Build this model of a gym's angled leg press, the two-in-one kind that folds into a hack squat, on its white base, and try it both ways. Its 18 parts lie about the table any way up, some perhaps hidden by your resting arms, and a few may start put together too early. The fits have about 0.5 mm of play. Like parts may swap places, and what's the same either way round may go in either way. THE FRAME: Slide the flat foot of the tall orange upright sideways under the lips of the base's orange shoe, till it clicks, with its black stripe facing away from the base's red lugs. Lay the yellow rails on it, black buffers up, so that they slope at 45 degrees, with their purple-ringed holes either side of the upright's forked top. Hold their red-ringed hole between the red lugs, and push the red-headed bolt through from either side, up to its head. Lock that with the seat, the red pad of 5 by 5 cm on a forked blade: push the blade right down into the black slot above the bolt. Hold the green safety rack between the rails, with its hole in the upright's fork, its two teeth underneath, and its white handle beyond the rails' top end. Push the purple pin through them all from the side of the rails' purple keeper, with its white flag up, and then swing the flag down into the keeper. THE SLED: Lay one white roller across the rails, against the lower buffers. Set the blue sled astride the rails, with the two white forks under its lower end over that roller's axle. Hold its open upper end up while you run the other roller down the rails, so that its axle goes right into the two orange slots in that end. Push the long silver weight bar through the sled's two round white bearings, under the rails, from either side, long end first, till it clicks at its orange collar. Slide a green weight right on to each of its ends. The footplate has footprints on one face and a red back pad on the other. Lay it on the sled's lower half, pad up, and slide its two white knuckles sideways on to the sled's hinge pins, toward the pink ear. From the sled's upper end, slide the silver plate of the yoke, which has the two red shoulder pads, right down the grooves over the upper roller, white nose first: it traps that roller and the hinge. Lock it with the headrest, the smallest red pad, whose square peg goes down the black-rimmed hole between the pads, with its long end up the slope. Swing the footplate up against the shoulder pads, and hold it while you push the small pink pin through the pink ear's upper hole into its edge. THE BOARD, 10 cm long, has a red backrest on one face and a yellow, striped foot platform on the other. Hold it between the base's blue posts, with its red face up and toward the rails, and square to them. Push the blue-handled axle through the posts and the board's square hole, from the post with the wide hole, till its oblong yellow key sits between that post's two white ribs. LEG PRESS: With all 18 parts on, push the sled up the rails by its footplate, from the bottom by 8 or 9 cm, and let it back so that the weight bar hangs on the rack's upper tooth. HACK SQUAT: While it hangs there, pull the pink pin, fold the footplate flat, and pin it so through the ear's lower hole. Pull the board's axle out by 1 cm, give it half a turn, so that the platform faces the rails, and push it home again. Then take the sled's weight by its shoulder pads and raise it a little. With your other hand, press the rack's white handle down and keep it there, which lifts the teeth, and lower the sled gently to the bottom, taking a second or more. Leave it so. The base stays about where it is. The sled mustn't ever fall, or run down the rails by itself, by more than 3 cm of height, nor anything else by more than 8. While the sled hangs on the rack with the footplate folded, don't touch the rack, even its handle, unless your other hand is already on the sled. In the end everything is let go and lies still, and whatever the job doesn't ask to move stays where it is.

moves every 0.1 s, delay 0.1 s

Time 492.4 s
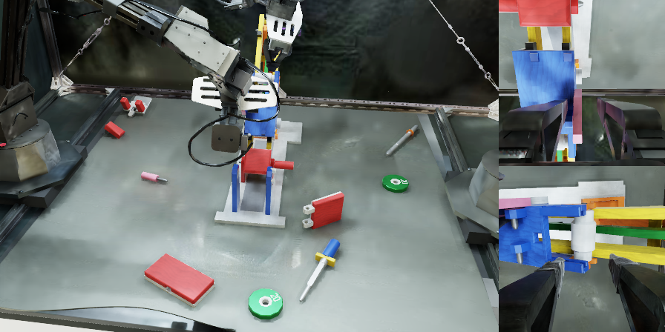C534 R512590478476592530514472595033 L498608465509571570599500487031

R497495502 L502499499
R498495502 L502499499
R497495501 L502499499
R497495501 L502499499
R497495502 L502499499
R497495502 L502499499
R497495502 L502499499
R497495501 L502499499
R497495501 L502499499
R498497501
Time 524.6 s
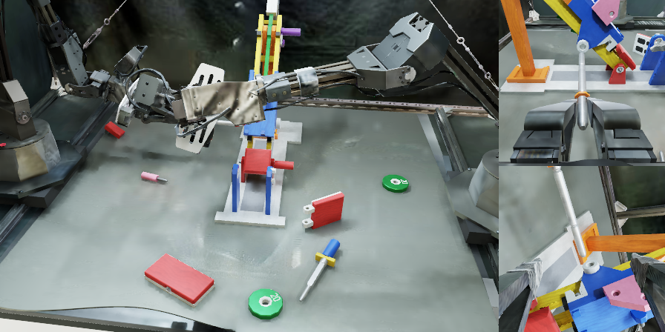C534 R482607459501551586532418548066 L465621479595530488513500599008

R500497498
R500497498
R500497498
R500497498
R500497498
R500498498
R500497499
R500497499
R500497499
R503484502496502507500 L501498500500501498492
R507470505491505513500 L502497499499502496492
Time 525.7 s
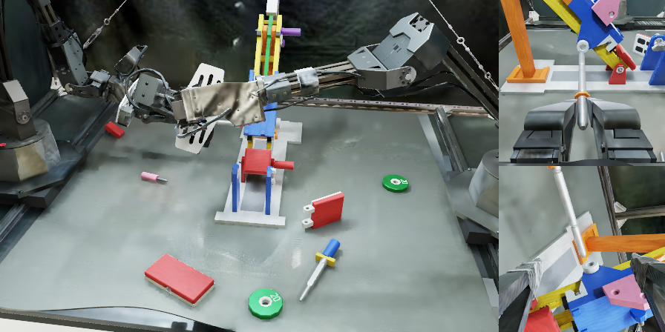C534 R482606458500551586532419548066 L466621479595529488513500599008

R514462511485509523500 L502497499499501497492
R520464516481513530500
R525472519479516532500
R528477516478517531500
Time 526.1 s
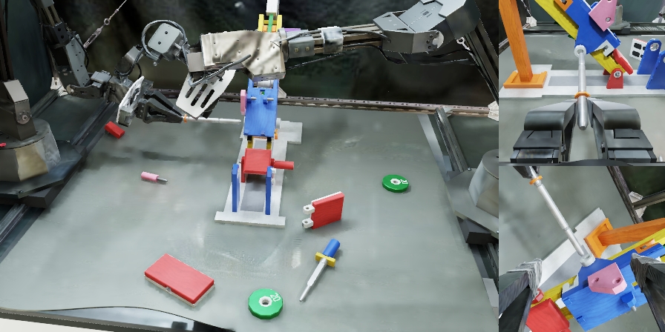C534 R486594460492564576560442555066 L466620479595527486515501599008

R529482510478517529500
R529485506478517529500
R525489504482515524500
R521494503485512518500
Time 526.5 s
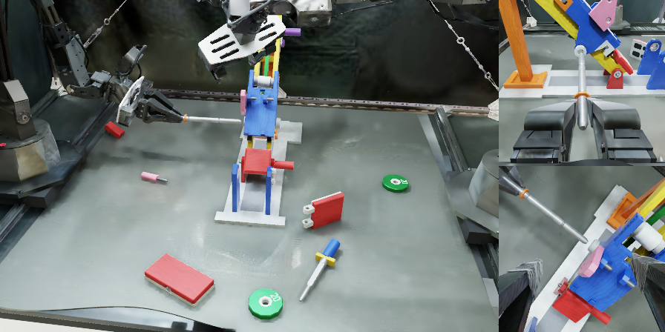C534 R495587462479576561586485548066 L466620479595526486515501599008

R513500502491507509500
R507503502495503503500
R503506503
R503506504
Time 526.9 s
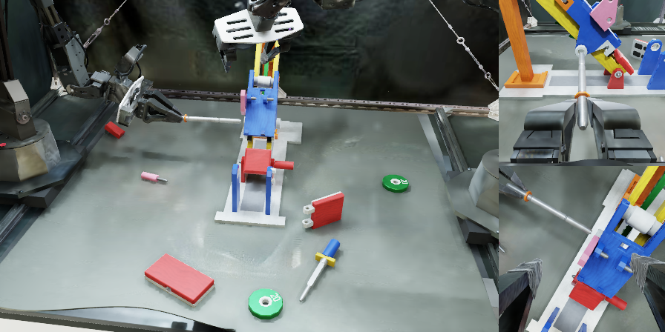C534 R499584462474579555591501542066 L466620479595526486514501599008

R502506504
R502505504
R502505504
R502505504
R502505503
R502505503
R502504504
R502504503
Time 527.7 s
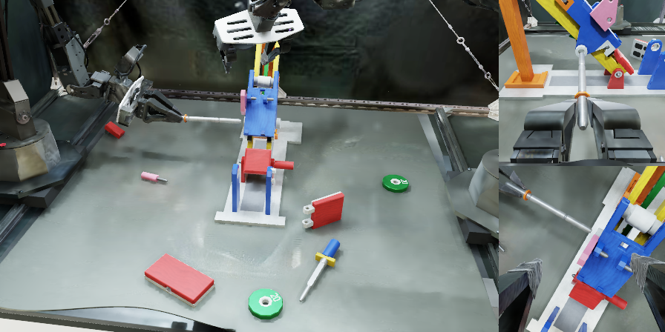C534 R499585462474580555591501542066 L466620479595526486514501599008

R502504503
R502504502
R502503502
R502503502
R501504502
R501504502
R501503503
R501503502
R501503502
R501502502
R501502502
R501502502
R501502502
R501502502 L502501499500500500504
R501502501 L505501500
L505501499
L504500499
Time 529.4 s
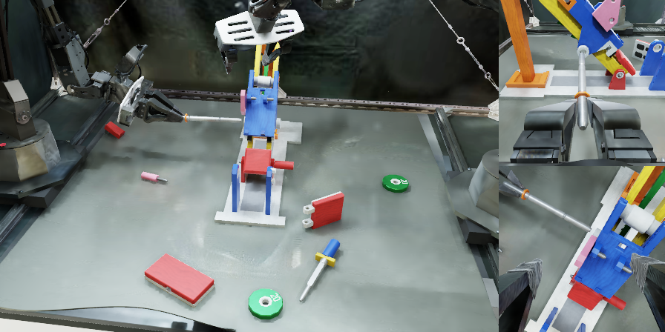C534 R500586463475580555591501541066 L467620479596526487513501599008

L502500500
hold
hold
hold
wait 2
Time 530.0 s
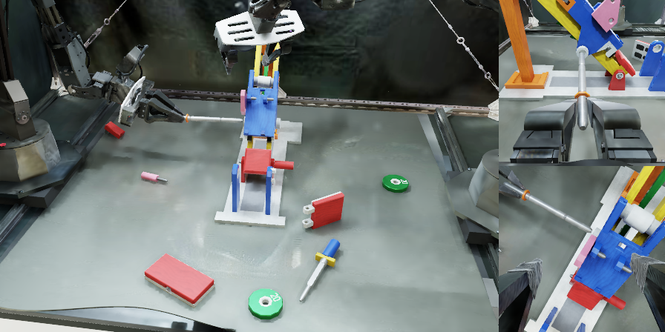C534 R500586463475580555591500541066 L467620479596526487513501599008

L501501499
L502501499
L503500499
L503500500
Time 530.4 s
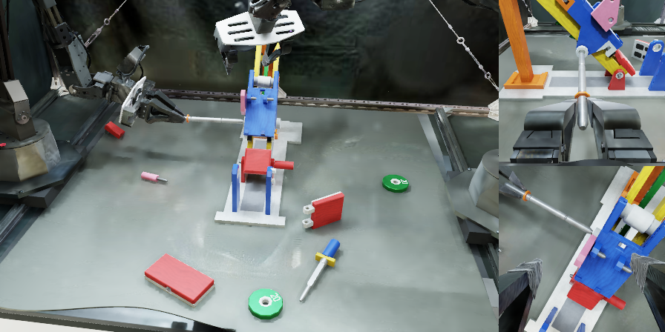C534 R500586463475580555591500541066 L468620479595526486514501599008

L503500500
L502500500
L502500500
L503500500
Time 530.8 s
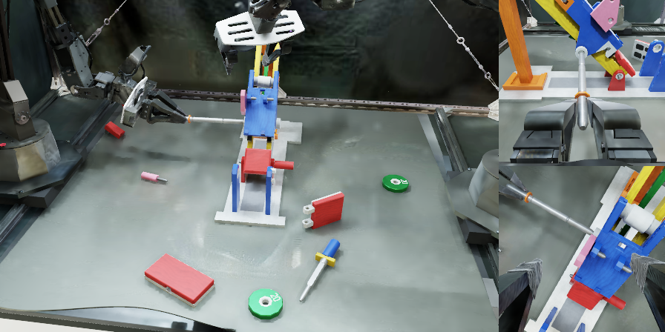C534 R500586463475580555591500541066 L468620479595526486514501599008

L503499501
L503500501
L503500500
L502500500
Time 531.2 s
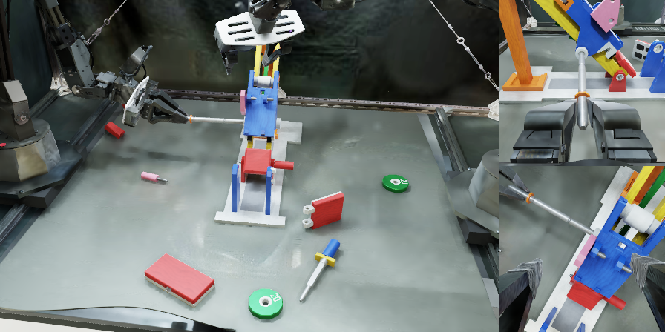C534 R500586463475580555591500541066 L469620479595526486514501599008

L504500500
L507500500
L506500499
L506500499
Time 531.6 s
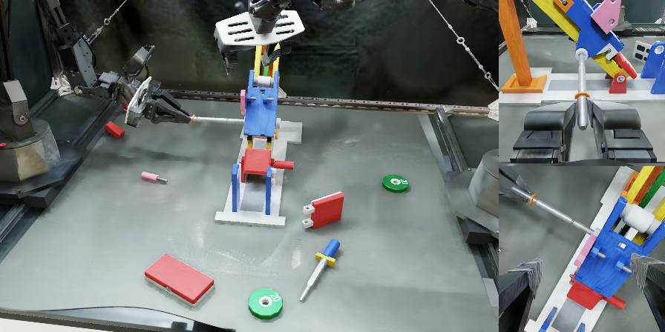C534 R500586463475580555591500541066 L471620478596526486514500599008

L507500500
L507500499
L507500500
L508500499499500501500
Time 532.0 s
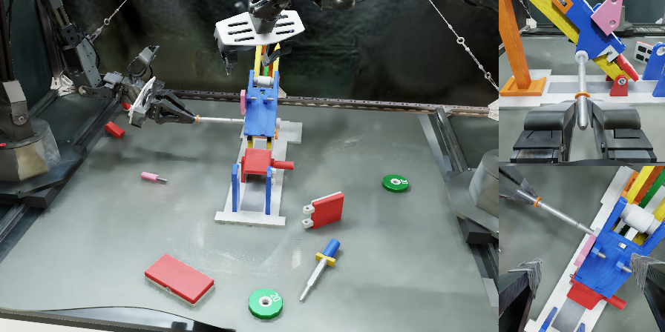C534 R500586463475580555591500541066 L473620478596526486514500599008

L507500500
L507500499
L508500499
L508500499
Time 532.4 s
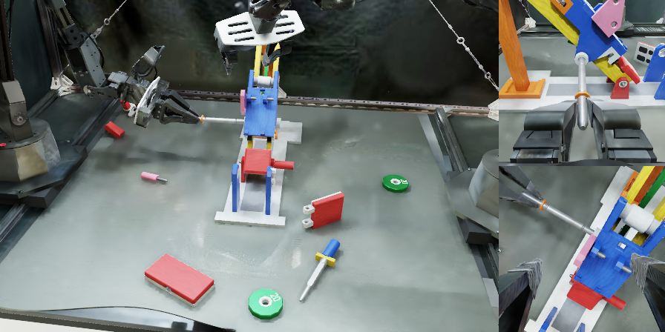C534 R500586463475580555591500541066 L476620478595527486514500599008

L508501499
L508500500
L507500500
L507500499
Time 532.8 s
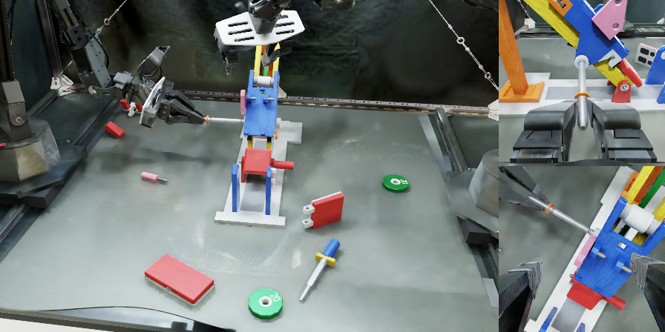C534 R500586463475580555591500541066 L478620477595527486514500599008

L508500499
L507501499
L507501499
L508501500
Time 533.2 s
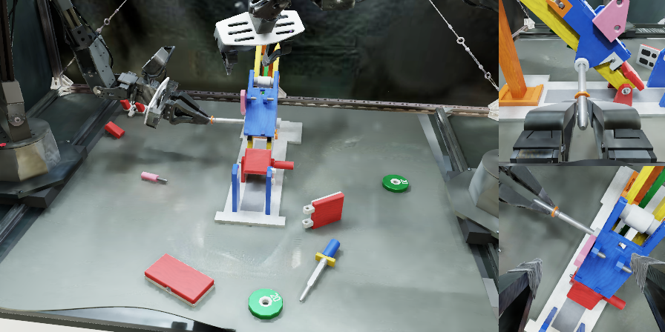C534 R500586463475580555591500541066 L481620477595527486514500599008

L508500499
L508500500
L508500499
L507500500
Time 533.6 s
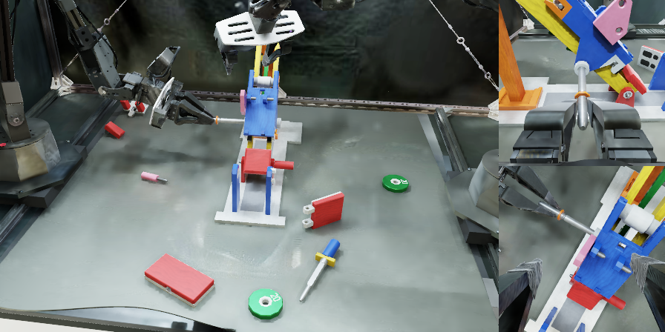C534 R500586463475580555591500541066 L484620477595527486514500599008

L507501499
L508501499
L507501499
L507501500
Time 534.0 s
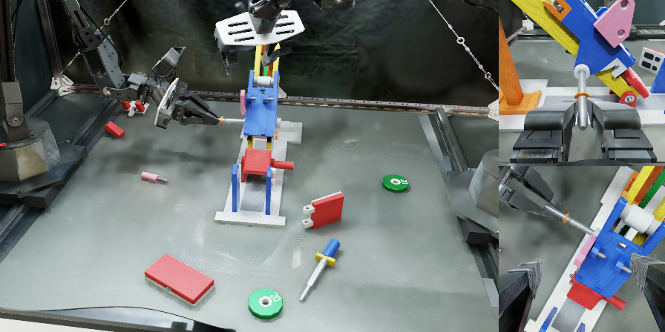C534 R500586463475580555591500541066 L486620476595527486514500599008

L508500500
L508501499
L508501499
L508500499
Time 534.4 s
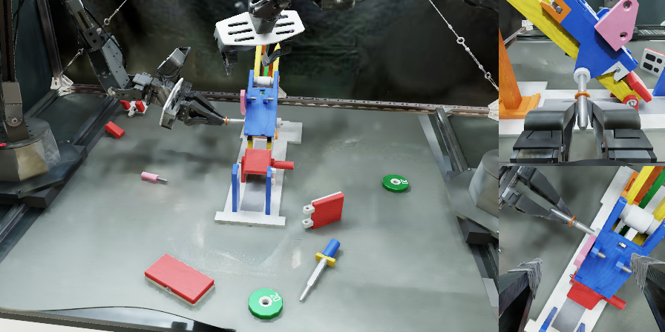C534 R500586463475580555591500541066 L489620476595527486514500599008

L507500499
L508500499
L508501499
L508500499
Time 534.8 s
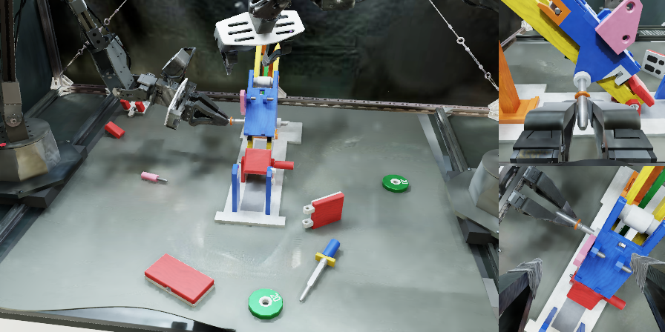C534 R500586463475580555591500541066 L491620476595527486514500599008

L508501500
L508500499
L507501499
L507501499
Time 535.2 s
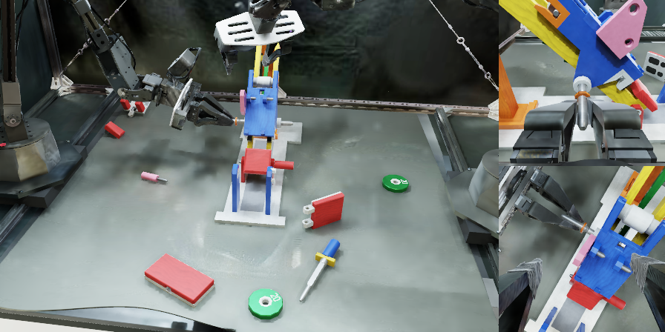C534 R500586463475580555591500541066 L494620475595527486514500599008

L508501499
L508500500
L508501499
L508500499
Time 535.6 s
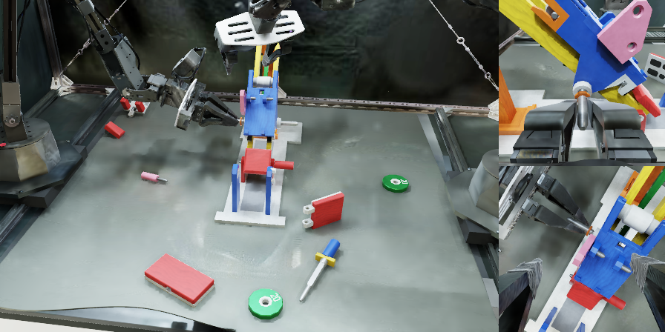C534 R500586463475580555591500541066 L496620475595527486515500599008

L508500499
L507501499
L507500499
L500500500500500500500
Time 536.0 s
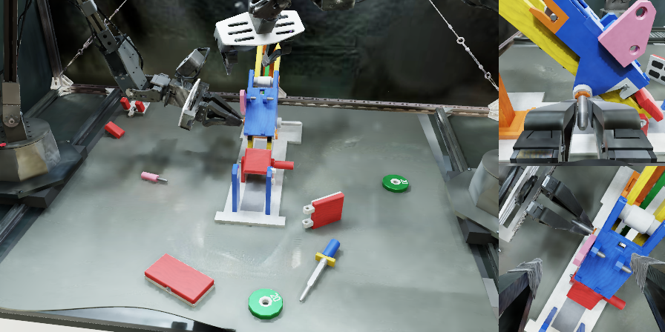C534 R500586463475580555591500541066 L498620475595527486514500599008

L500500500
L499500500
hold
L501500500
L503500500
L505500500
L506500499
L500500500
L500500500
L499500499
L498500500
L497499500
L498499500
L498499500500500500528
L498499500500500500528
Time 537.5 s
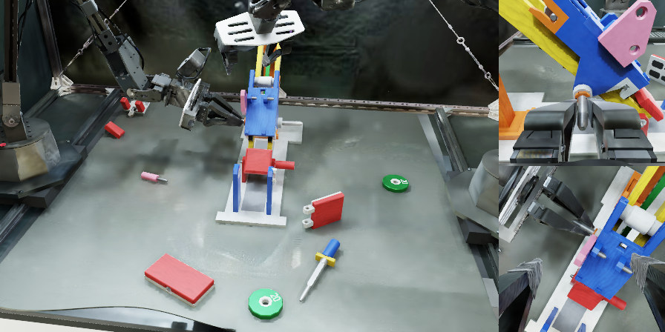C534 R500586463475580555591500541066 L498620475595527486515500599013

L498499500500500500518
L498499500
L498499500
L498499500
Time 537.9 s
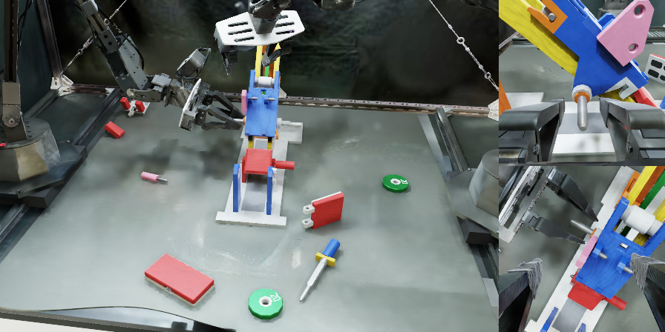C534 R500586463475580555591500541066 L498620475595527485515499599035

L498499500
L498499500
L498499500
L498499500
L499498501
L500497501
L500498501
L500498501
L500498501
L500497501
L500498501
L500498501
L500498501
L500498501
L500498501
L500498501
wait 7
L494499501
L489497501
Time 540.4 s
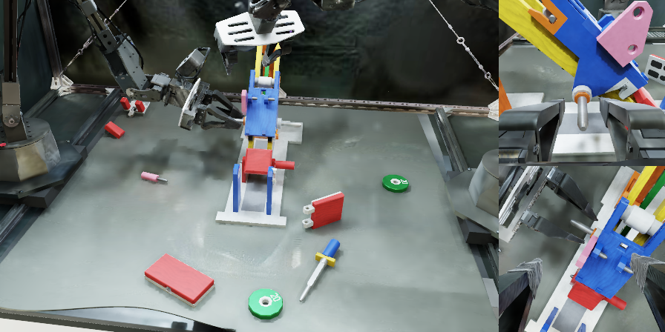C534 R500586463475580555591500541066 L498620475595527486515499599035

L485495502
L485495502
L488496501
L490497501
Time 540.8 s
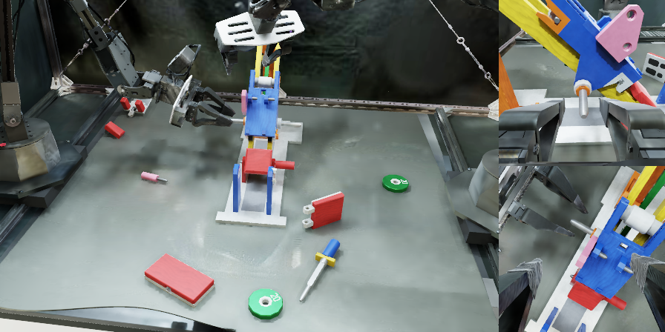C534 R500586463475580555591500541066 L493618476595527486515499599035

L491498500
L491498500
L492498500
L492498500
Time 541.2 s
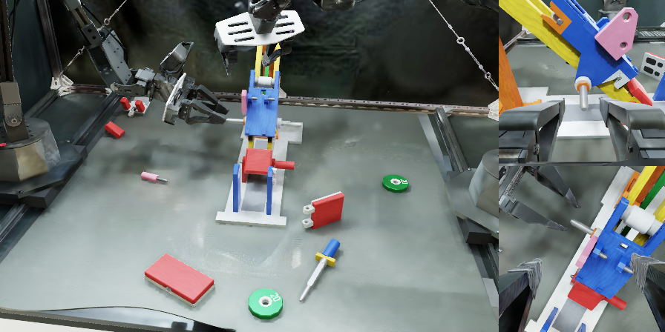C534 R500586463475580555591500541066 L490617476595527486515499599035

L492498500
L494499499
L497500499
hold
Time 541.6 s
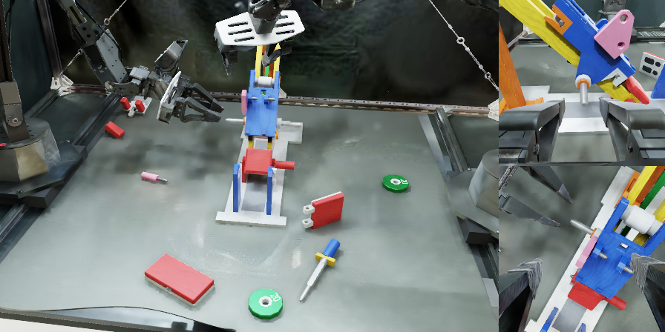C534 R500586463475580555591500541066 L487616477595527486515499599035

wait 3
R516498500496503498500
R533498499493506497500
R554506505488512497500
R567516510484516497500
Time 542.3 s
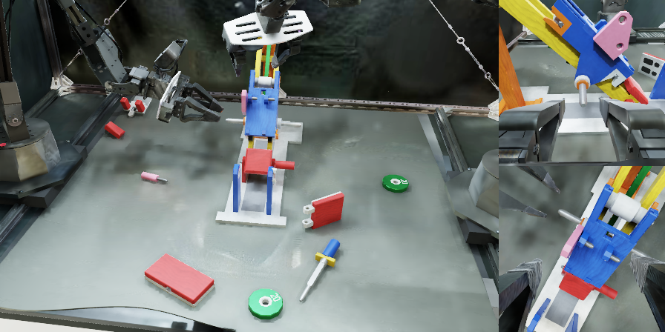C534 R507587462480584551593500538066 L487616476595526486515499599035

R574527509482519498500
R575532505482520499500
R573536498482520500500
R572538493482520500500
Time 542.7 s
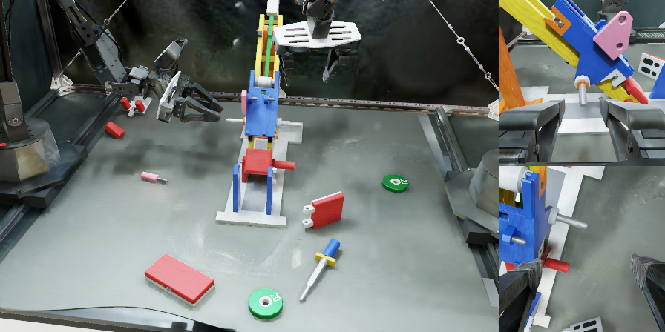C534 R532596465492593536599503516066 L487616476595526486515499599035

R570540487483521500500
R568542482483522500500
R564546476483523500500
R562548473484523501500
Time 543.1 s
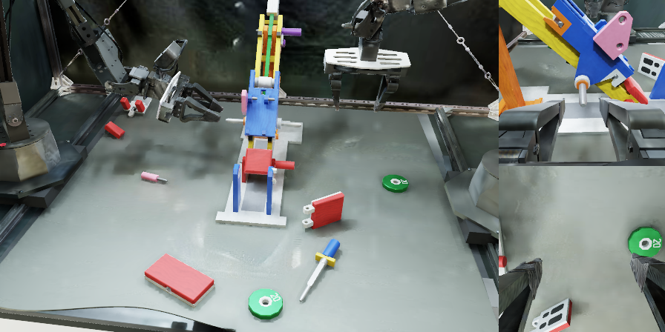C534 R557609460498598518599504489066 L487616476595526486515499599035

R552549474486521501500
R543548475488518501500
R527542483492512500500
R515536490495506499500
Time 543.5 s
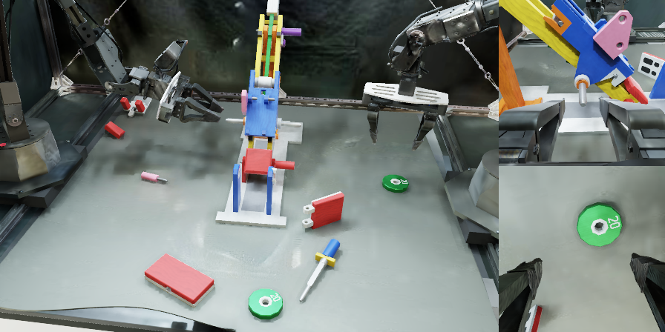C534 R574625452498600503594503466066 L487616476595526486515499599035

R506523495497503499500
R504513497
R503506497
R503505497
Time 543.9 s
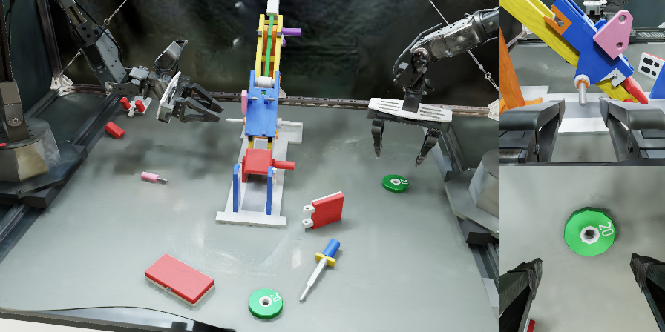C534 R576631450497600501593503463066 L487616476595526486515499599035

R504505497
R503504498
R503504498
R503504498
R503504498
R503504498
R503504498
R502502498
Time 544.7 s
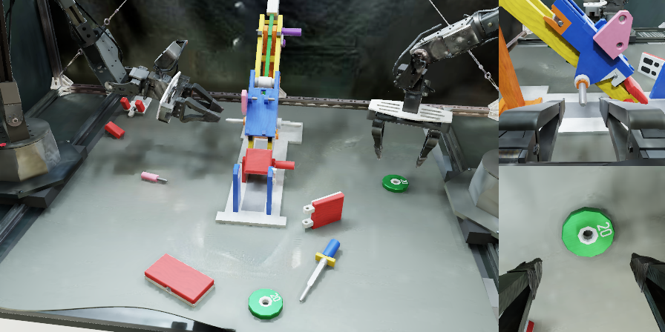C534 R576632450498600501593502463066 L487616476595526486515499599035

R501501499
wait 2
R501503499
R501505499
R500506500
R500506500
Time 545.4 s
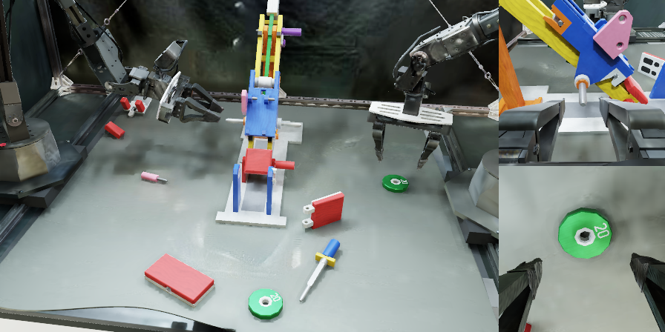C534 R576633450499600500593501463066 L487616476595526486515499599035

R500504500
R501505500
R501506499
R500506500
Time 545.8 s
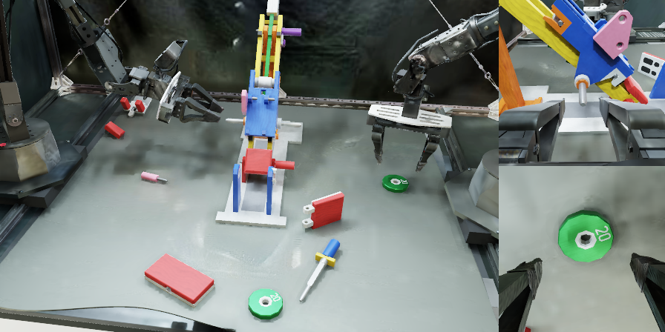C534 R576634450499600500593501462066 L487616476595526486515499599035

R500506500
R500504500
R501504499
R501505500
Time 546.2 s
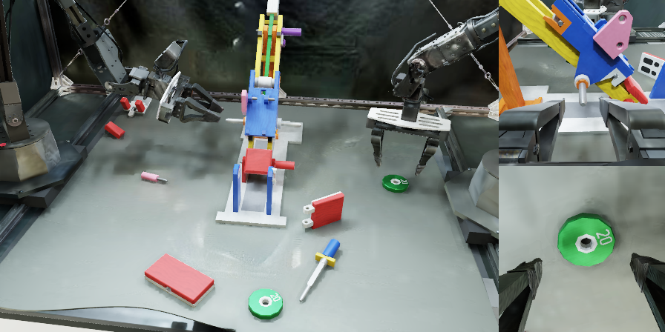C534 R576636450499600500593501462066 L487616476595526486515499599035

R500506500
R500506500
R500504500
R501504500
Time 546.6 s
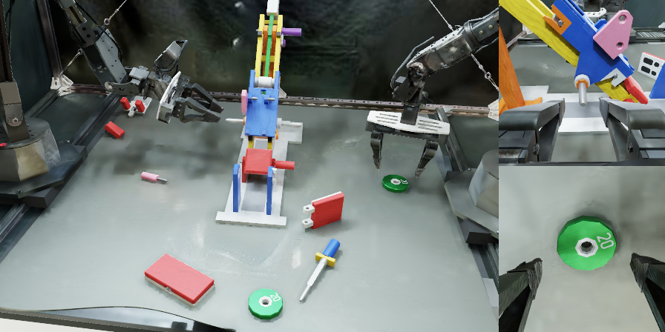C534 R576638450499600500593501462066 L487616476595526486515499599035

R501505499
R500506500
R501506500
R500504500
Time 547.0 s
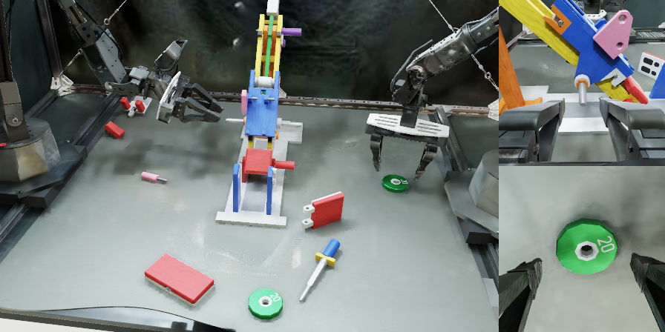C534 R576639450499600500593501462066 L487616476595526486515499599035

R501504500
R501505500501499499500
R501506500
R501506499
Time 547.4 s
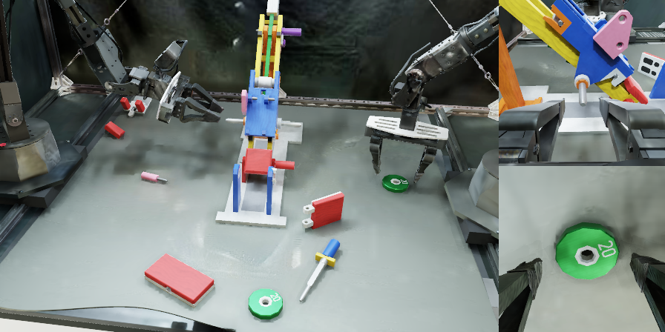C534 R577641450499600500593501462066 L487616476595526486515499599035

R500504499
R499504498
R500505498
R500506498
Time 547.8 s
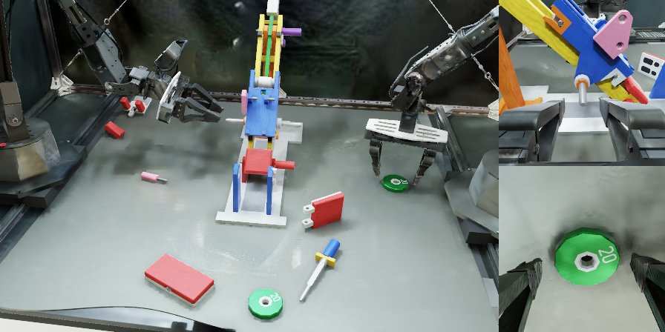C534 R577642450500600501593501462066 L487616476595526486515499599035

R500505499
R500506498
R499506498
R500506498
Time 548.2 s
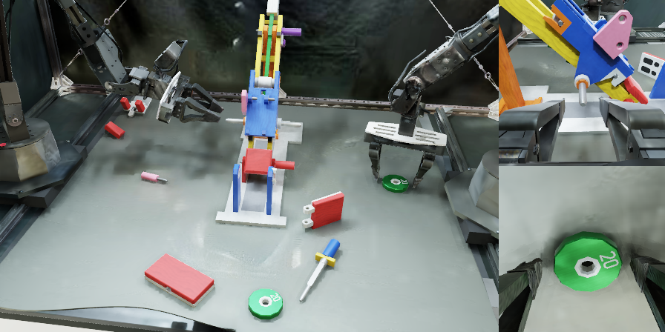C534 R577644450500600501593501462066 L487616476595526486515499599035

R501503498
R500500500500500500500
hold
R500499500
R500498499
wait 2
